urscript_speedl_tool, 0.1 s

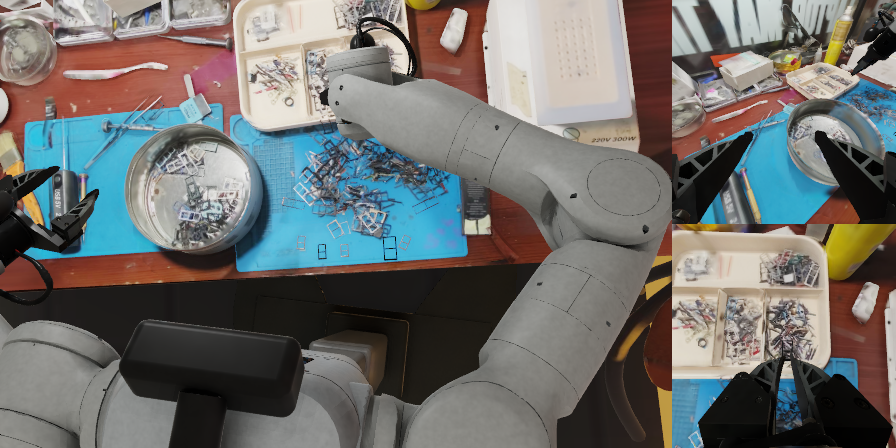R -76 953 341, -3 94 34, 100 0 10, 13. L -528 843 179, 40 59 70, 87 -1 -48, 82. Camera 1019, -14 98 12, 99 14 0

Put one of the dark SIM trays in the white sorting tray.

speedl(in_tool([-0.022, -0.002, 0.066, 0.00, 0.00, 0.00]), a=5) # right
rq_move(255) # right
speedl(in_tool([0.000, 0.000, 0.000, 0.00, 0.00, 0.00]), a=5) # left
rq_move(0) # left
